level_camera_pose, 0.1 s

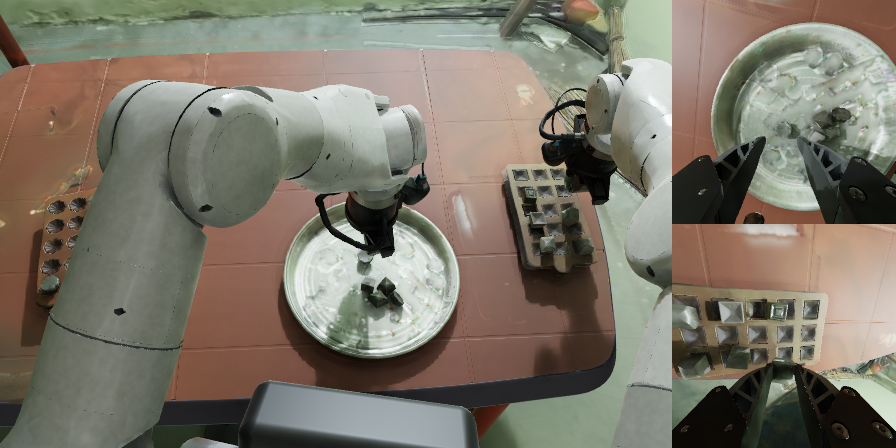R 402 774 553, 7 98 19, -5 -19 98, 24. L 49 791 450, 0 100 0, 28 0 -96, 39. Camera 856, 0 85 52, 100 0 0
R600693388507598519495481598024 L512698363500600500528500404039

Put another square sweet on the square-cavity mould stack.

R600696388507598519495481598000 L512701362500600500528500404040
